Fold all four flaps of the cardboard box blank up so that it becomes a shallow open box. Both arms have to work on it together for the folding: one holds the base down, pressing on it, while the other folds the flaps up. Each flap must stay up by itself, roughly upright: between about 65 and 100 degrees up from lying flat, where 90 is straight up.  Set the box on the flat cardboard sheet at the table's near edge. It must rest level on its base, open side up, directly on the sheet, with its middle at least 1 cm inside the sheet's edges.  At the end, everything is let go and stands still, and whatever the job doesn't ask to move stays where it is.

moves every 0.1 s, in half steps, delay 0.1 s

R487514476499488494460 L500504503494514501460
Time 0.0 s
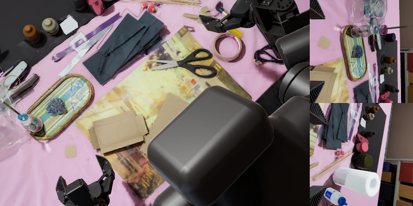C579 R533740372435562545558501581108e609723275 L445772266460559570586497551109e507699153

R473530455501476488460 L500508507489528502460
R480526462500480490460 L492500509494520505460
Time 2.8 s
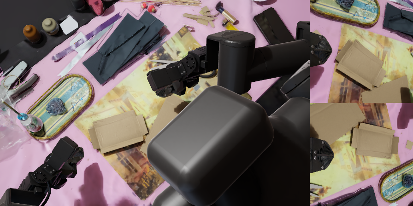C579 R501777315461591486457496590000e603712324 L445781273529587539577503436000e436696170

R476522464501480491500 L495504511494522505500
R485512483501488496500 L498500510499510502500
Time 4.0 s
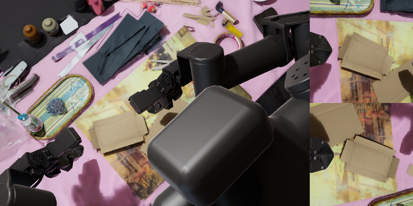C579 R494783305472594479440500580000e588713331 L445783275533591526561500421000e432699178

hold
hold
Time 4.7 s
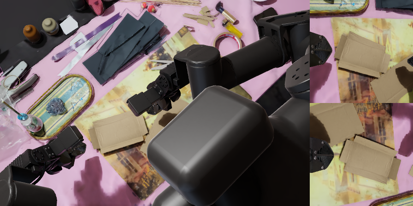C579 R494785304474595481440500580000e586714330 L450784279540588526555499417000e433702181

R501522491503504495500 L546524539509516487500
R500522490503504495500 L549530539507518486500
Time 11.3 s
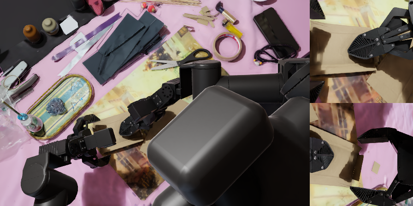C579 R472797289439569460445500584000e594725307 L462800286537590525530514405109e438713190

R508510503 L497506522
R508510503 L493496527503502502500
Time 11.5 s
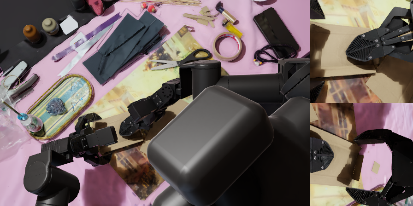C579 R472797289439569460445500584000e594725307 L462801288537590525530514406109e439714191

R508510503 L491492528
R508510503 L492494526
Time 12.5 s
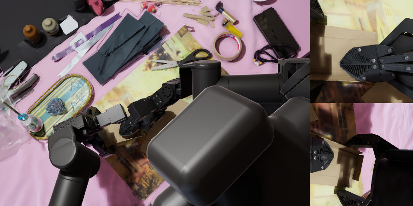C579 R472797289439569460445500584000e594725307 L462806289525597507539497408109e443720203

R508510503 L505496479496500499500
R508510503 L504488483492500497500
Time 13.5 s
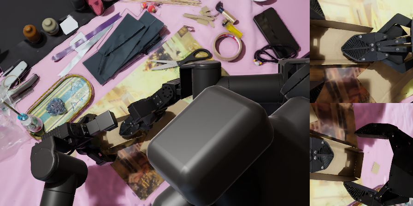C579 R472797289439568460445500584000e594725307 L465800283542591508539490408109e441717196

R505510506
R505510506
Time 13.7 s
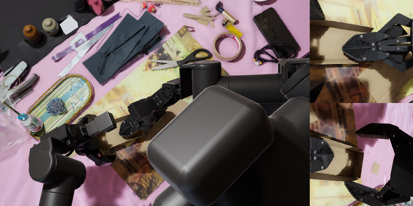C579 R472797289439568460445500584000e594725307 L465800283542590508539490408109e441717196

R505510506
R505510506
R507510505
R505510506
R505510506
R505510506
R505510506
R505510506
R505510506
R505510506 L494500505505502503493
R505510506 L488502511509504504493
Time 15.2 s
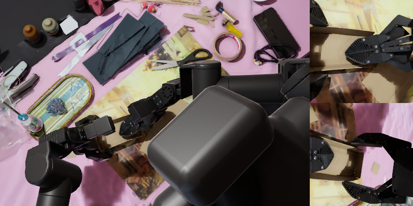C579 R472797289439568460445500584000e594725307 L462801285539591514535499406081e440716194

R507492507 L500502503500500500477
R507474507 L502500501501500498490
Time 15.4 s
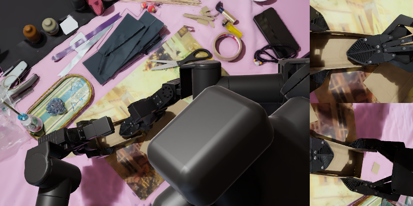C579 R473797289439569460446500584000e594725307 L462801286539591514535500406069e440716194

R515448510 L500498503501500498490
R513424509 L500496500500500500490
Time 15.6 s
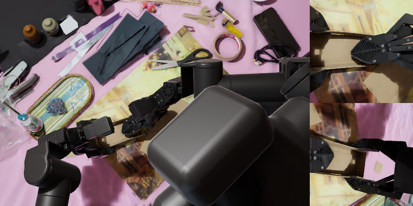C579 R475794290441570461446501584000e597724308 L462801286540590515535500406069e440716194

R515428513 L500494500
R506444533500502503500 L499484502
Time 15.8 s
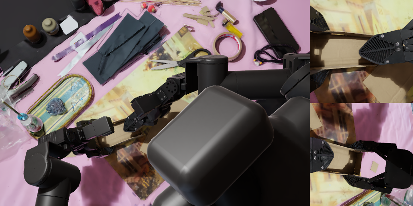C579 R477787292440570461446501584000e599722309 L462800286540591514535499406069e440716194

R499458553 L499476502
R496464558502504501500 L500474503
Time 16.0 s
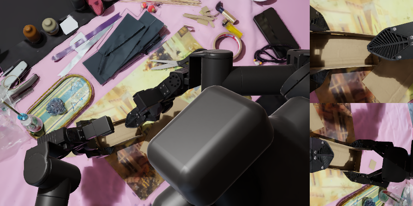C579 R478784297440570461447502585000e600721311 L462798286540591514535499406069e440715194

R494472540 L502484501
R493474527500502503500 L502488501
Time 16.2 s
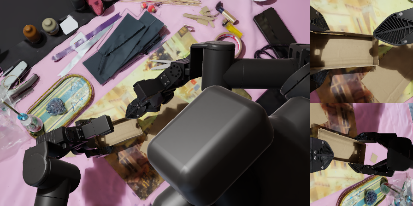C579 R478782302440571463448501586000e601720313 L462796286540591515535500406069e439715194

R496476527500502503500 L500486500
R497476529502502501500 L500486500
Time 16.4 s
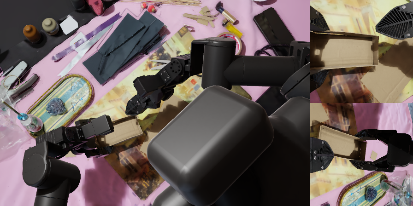C579 R478781304440571464449501586000e601720314 L462795286540591514535500406069e439715193

R497480522 L500488500
R493480517500502503500 L502490501
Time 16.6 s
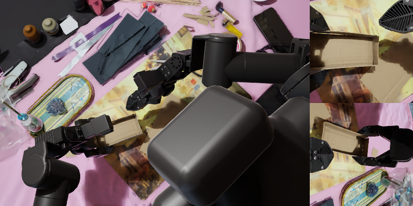C579 R479780307440572464450501587000e601719314 L462794286540591514535500406069e439714193

R493482514 L502492501
R495484511 L500492500
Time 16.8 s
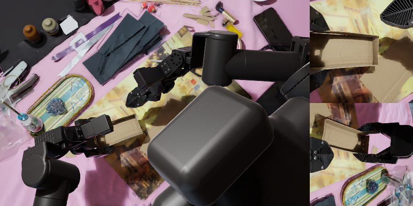C579 R479779309439571465451501587000e601719315 L462794286540591514535500406069e439714193

R496484509 L500492500
R495484511 L502494501
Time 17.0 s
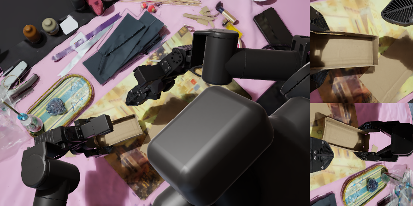C579 R479779310439572465451501587000e601719315 L462793286540591514535500406069e439714193

R495484511502500501500 L502494501
R494488508 L500494500
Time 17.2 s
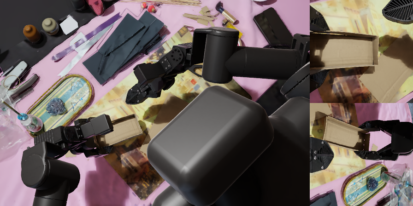C579 R479778311440572466451501587000e601719316 L462793286540591514535500406069e439714193

R493488503 L499496502
R496490499
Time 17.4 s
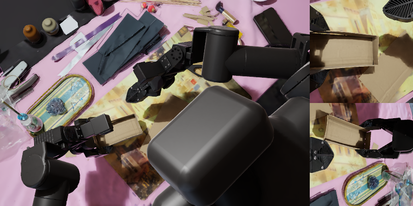C579 R479778311440572466451501587000e601719316 L462792286540591514535500406069e439714193

R496490499
R494490498
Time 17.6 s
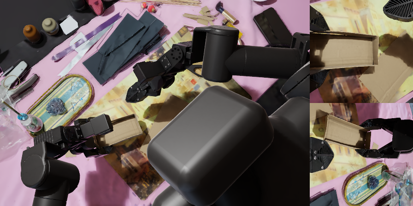C579 R479777311440572466451501587000e601719316 L462792286540591514535500406069e439714193

R497492498
R497494498
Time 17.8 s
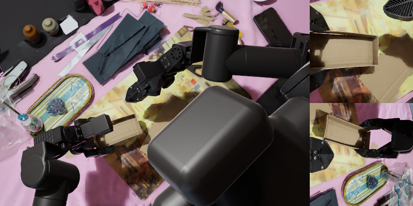C579 R478777311439572466451500587000e601718316 L462792286540591514535500406069e439714193

hold
hold
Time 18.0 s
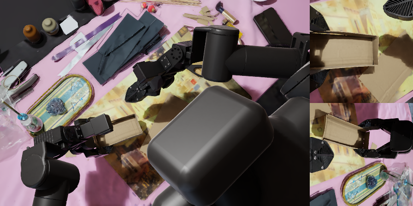C579 R478777311439571466451500587000e601718316 L462792286540591514535500406069e439714193

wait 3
L530502499500488500490
L560502498500476500490
L577502495501478498490
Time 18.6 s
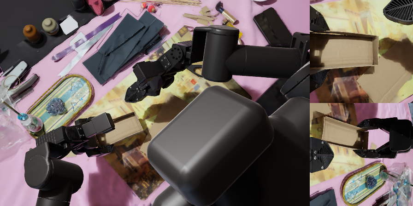C579 R478776311439571466451500587000e601718316 L466792286537591518544500410069e442716191

L578504493500478497490
L579504494500474497490
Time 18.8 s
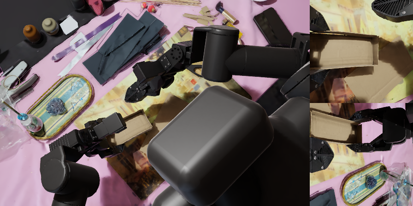C579 R478776311439571466451500587000e601719316 L473792286535591522551500414069e446719190

L578504493500478497490
L576504492500478497490
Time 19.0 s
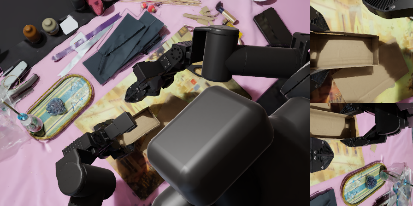C579 R478776311439571466451500587000e601719316 L480793286534591525559500419069e452721189

L578504493500474500490
L579502492500476497490
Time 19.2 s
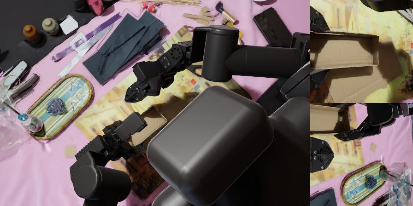C579 R478776311439571466451500587000e601719316 L486793286530591528567501426069e458724189

L579502492500478497490
L567504495500478500490
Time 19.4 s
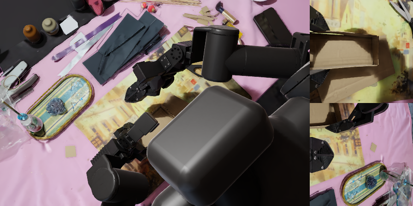C579 R478776311439571466451500587000e601719316 L493793286527591531573501432069e464726188

L565502494500484497490
L551502494500486497490
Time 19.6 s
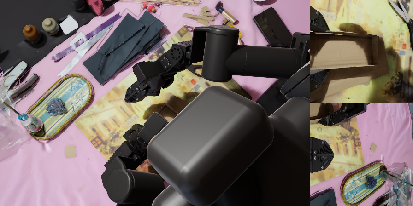C579 R478776311439571466451500587000e601719316 L499794286526591533578501437069e470728188

L533510494500492497490
L523518494
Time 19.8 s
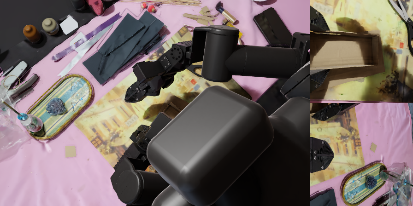C579 R478776311439571466451500587000e601719316 L503794286526590534580500440069e474728188

L513520495
L509516497
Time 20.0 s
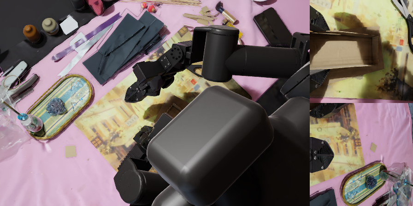C579 R478776311439571466451500587000e601719316 L504796285526591534580500440069e475728188

L508514496
L507512497e519500494
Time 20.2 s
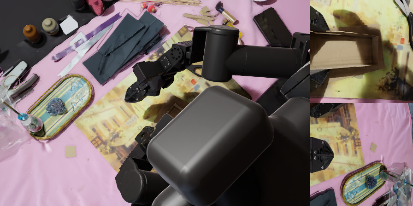C579 R478776311439571466451500587000e601719316 L505798285526591534580500440069e477728188

L505514496e518500495
L503516495
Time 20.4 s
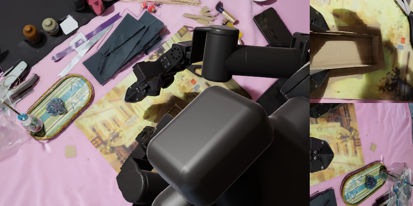C579 R478776311439571466451500587000e601719316 L505799285526590534580500440069e478728187

L500512497
L501506498
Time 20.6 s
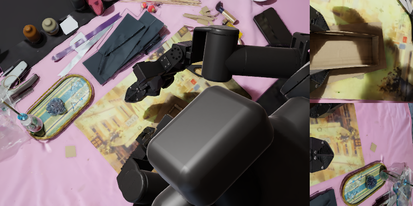C579 R478776311439571466451500587000e601719316 L505800285526591534580500440069e478728187

hold
hold
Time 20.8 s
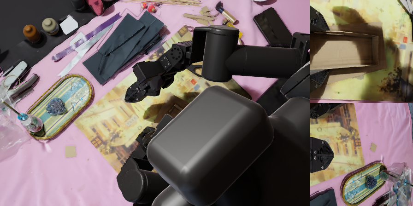C579 R478776311439571466451500587000e601719316 L505800285526591534580500440069e478728187

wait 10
L502502497500500500526
L501502498500500500526
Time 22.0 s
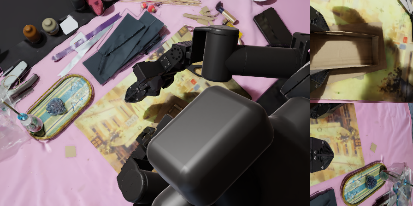C579 R478776311439571466451500587000e601719316 L505800285526591534580500440072e479728187

L497482493500500500521
L491462492500500500509
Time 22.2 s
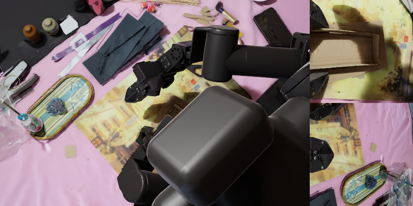C579 R478776311439571466451500587000e601719316 L505799284526591533580499440092e478728186

L481438489
L470420487
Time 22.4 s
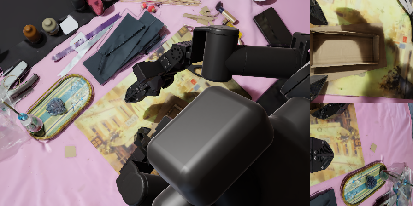C579 R478776311439571466451500587000e601719316 L504794282526591533580498440094e475728186

L442418489
L421422491
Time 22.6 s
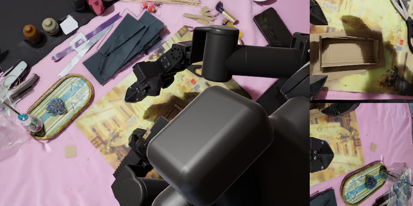C579 R478776311439571466451500587000e601719316 L499786280527591532580498439094e469726185

L438452501e470490494
L475482507e502500497
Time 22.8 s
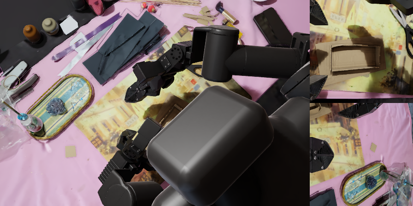C579 R478776311439571466451500587000e601719316 L491780280525591534580500440094e466725184

hold
hold
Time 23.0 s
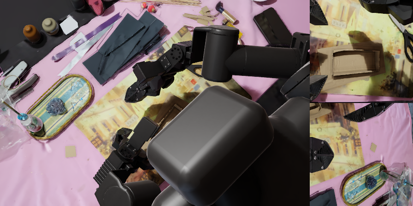C579 R478776311439571466451500587000e601719316 L492780280526591534580500440094e466725184

hold
hold
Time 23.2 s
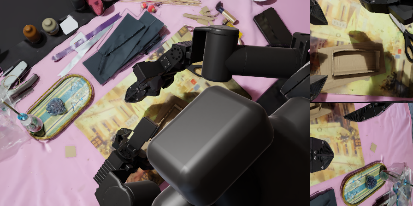C579 R478776311439571466451500587000e601719316 L492780280526591534580500440094e466725184

hold
hold
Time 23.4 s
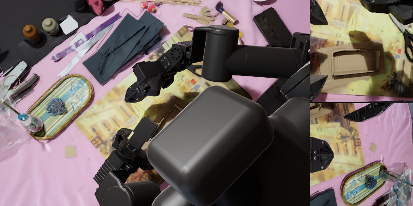C579 R478776311439571466451500587000e601719316 L492780280526591534580500440094e466725184

hold
hold
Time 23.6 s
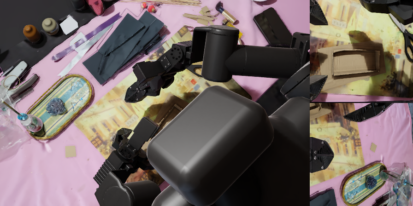C579 R478776311439571466451500587000e601719316 L492780280526591534580500440094e466725184

hold
hold
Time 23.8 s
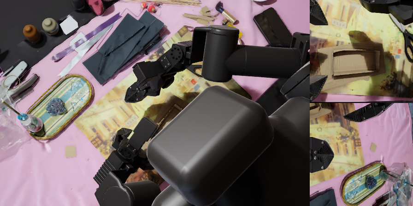C579 R478776311439571466451500587000e601719316 L492780280526591534580500440094e466725184

hold
hold
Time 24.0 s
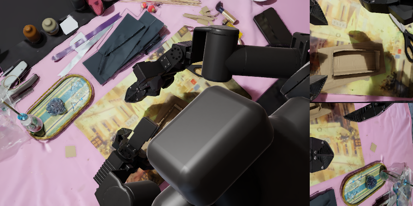C579 R478776311439571466451500587000e601719316 L492780280526591534580500440094e466725184

hold
hold
